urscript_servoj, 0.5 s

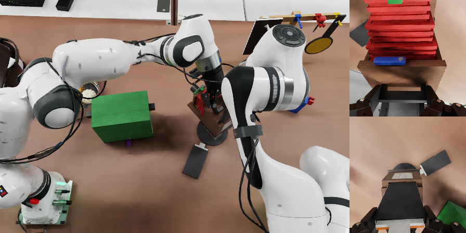R joints -31 -75 49 -135 53 81 146, 248 -213 372, 9 6 -99, -62 78 -1, 77. L joints -47 40 -17 -71 -29 113 -86, 277 -196 271, -48 -38 -79, 62 -79 0, 73. Camera -151 -7 1105, 42 0 -91, 2 -100 1
servoj([-0.5385, -1.3165, 0.8631, -2.3548, 0.9337, 1.4180, 2.5448]) # right
rq_move(36) # right
servoj([-0.8244, 0.7006, -0.3009, -1.2380, -0.5099, 1.9772, -1.5028]) # left
rq_move(47) # left

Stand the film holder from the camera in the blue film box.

servoj([-0.5930, -1.2565, 0.8226, -2.2501, 0.8727, 1.3347, 2.5465]) # right
rq_move(151) # right
servoj([-0.8280, 0.7191, -0.2917, -1.2451, -0.4982, 1.9812, -1.5028]) # left
rq_move(162) # left
